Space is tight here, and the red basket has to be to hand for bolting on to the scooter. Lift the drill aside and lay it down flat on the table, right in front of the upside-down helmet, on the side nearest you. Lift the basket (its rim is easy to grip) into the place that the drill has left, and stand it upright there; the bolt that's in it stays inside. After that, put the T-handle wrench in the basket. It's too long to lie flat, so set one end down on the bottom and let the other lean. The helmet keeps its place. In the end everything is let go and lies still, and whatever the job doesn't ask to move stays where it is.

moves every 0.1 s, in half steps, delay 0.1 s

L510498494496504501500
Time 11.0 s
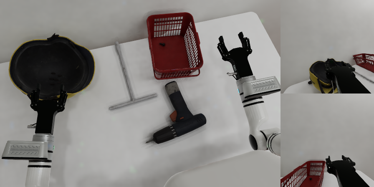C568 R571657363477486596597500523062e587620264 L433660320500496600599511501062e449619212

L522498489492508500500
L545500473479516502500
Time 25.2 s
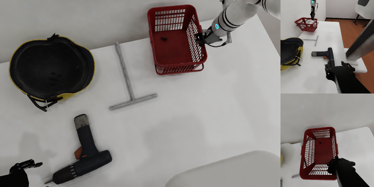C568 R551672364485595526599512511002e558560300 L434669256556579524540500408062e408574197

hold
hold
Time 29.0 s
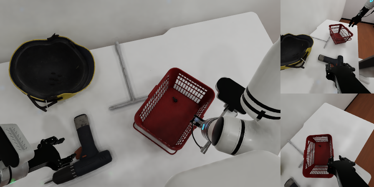C568 R547670293507595529581512442035e548543292 L449674278544580540570498428053e408575202

R566492548500502500506e586488535 L556506568505482504500e498490581
R564490547499504502511e591486524 L534504549505492505495e506506552
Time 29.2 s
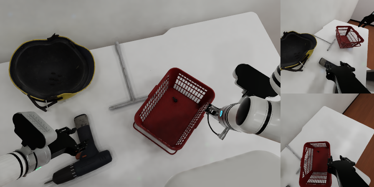C568 R556669300507595530581512442042e558541296 L456676287538580545579497438049e407575211

R540494528499500502510 L536510541501488502495
R529496521502506501507 L536504535504494501500
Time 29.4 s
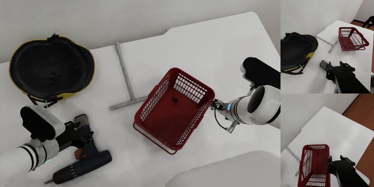C568 R561668304507595529581512442048e565540298 L458677291535581548582498443046e408576215

R540496528 L553510563503482503500
R583490559500500500508 L566524589499462502495
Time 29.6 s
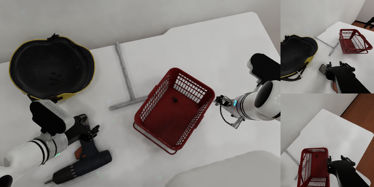C568 R564668305506595529581512442052e570539299 L462677296533580550584499446044e411583216

R604486575502504501508 L590522608502458501495
R567490550499502502508 L591526607500458500492
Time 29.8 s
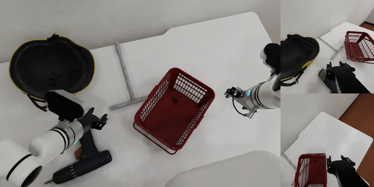C568 R574667312507595529581512443056e578537299 L468679306524580554592500460041e420597218

R545492533 L591526607498458499495
R513498512 L586520595500464500494
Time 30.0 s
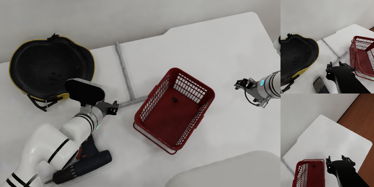C568 R580666317507595529581512442060e584535298 L476682318515581557597500475037e433608225

R507498506 L579518580500470500500
L554514553498478501500e574492571
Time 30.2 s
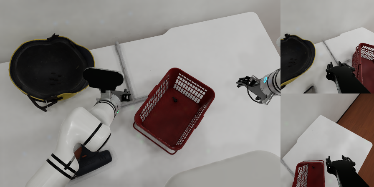C568 R582666318507595529580512442061e585534298 L483684327507580559599500489033e446613233

L538508534498488501500e538480556
L512504516
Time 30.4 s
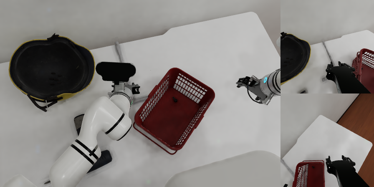C568 R582666318507595529580512442061e585534298 L489685332503581559600499496032e454612240

L505502504
hold
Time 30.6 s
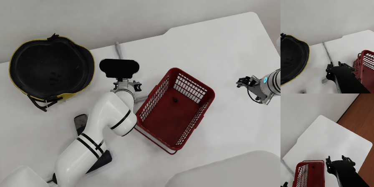C568 R582666318507595529580512442061e585534297 L489685333502581559600500497032e455611242

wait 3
L502512501
L502524501
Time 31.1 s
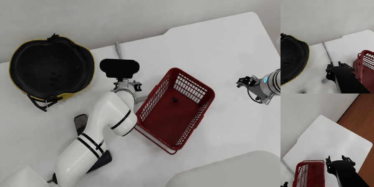C568 R582666318507595529580512442061e585534297 L489686334502581559600500497032e455611242

L503546503
L505562505e515492519
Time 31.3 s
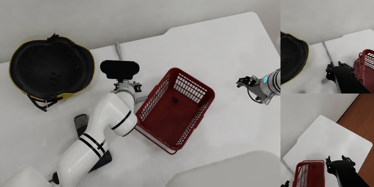C568 R582666318507595529580512442061e585534297 L489689334502581559600500497032e456611243

L505566505e520488524
L501560511
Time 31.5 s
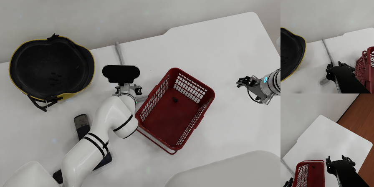C568 R582666318507595529580512442061e585534297 L490696334502581558600500498032e459610244

L500546506
L506530502
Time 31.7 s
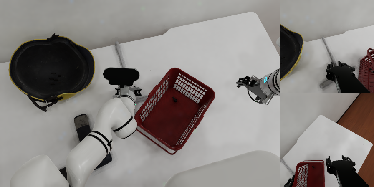C568 R582666318507595529580512442061e585534297 L489702335501581558600500497032e461610246

L496512501498496499500
L484504498496492499500e494488515
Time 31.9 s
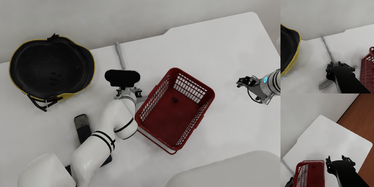C568 R582666318507595529580512442061e585534297 L489704335501581558600500497032e463609247

L468500495494482498490e487484517
L450498494491478502490
